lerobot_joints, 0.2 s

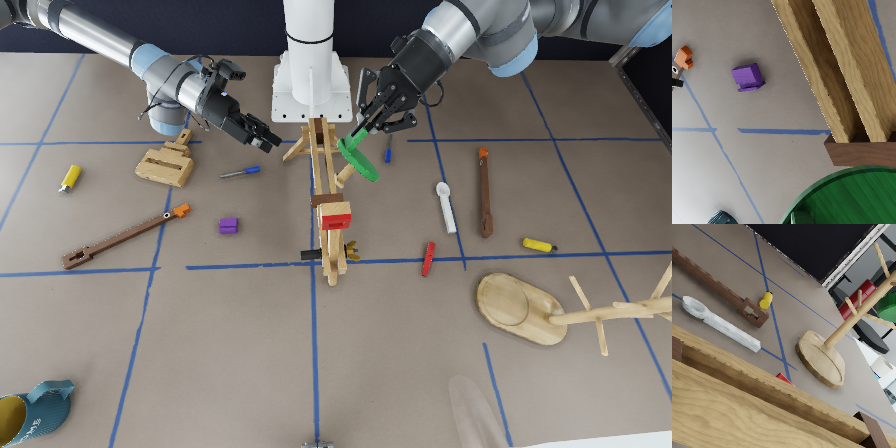R joints 15 -76 93 3 76 -27, 364 -85 176, 45 82 -34, 75 -15 64, 83. L joints -35 -112 -115 -135 -101 114, 452 86 314, 39 -66 -64, 38 75 -54, 11. Camera 807 5 703, -41 7 -91, 6 100 5
{"right_j1.pos": 15.4, "right_j2.pos": -76.1, "right_j3.pos": 92.9, "right_j4.pos": 3.3, "right_j5.pos": 76.3, "right_j6.pos": -27.2, "right_grip.pos": 94, "left_j1.pos": -35.0, "left_j2.pos": -111.5, "left_j3.pos": -115.1, "left_j4.pos": -134.6, "left_j5.pos": -101.0, "left_j6.pos": 114.4, "left_grip.pos": 12}

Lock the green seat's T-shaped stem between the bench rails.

{"right_j1.pos": 14.0, "right_j2.pos": -77.9, "right_j3.pos": 95.0, "right_j4.pos": 0.9, "right_j5.pos": 73.9, "right_j6.pos": -28.5, "right_grip.pos": 95, "left_j1.pos": -35.0, "left_j2.pos": -111.5, "left_j3.pos": -115.1, "left_j4.pos": -134.6, "left_j5.pos": -101.0, "left_j6.pos": 114.4, "left_grip.pos": 0}
